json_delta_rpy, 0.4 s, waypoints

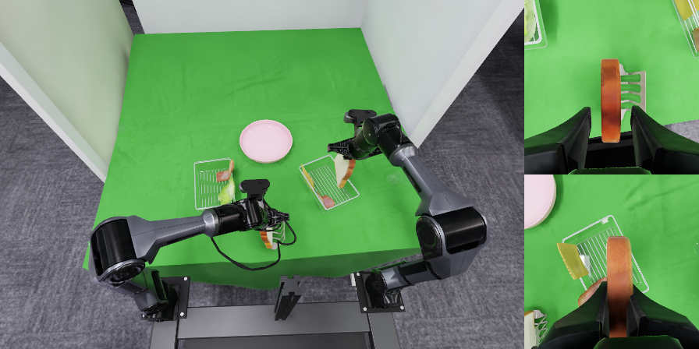R 340 -251 221, 33 3 -94, -7 -100 -5, 15. L 186 20 148, 33 -13 -93, -7 -99 11, 37. Camera -140 28 933, 52 -2 -86, -5 -100 -1

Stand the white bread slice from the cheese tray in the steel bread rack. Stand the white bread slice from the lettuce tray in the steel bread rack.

{"right": {"position": {"x": -14.2, "y": 15.8, "z": 0.0}, "rotation": {"roll": 0.1, "pitch": 0.1, "yaw": 0.0}, "grip": 0.14}, "left": {"position": {"x": 24.3, "y": 78.8, "z": 40.0}, "rotation": {"roll": 2.8, "pitch": 4.6, "yaw": -13.9}}}
